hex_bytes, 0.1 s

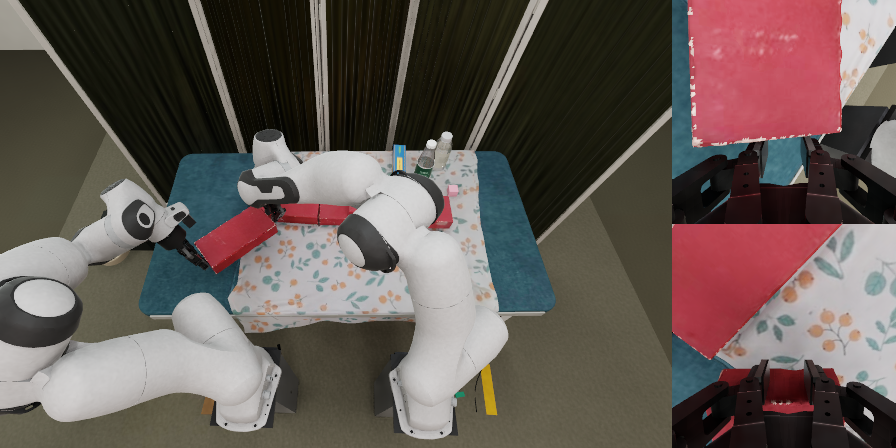R -219 977 635, -12 99 -11, 66 0 -75, 31. L -418 977 461, 42 88 -21, 59 -44 -68, 29. Camera 1103, 0 85 52, 100 0 0

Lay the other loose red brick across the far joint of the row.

8AE8307E0812802881A318B47B67FF7ED7CB87AA76
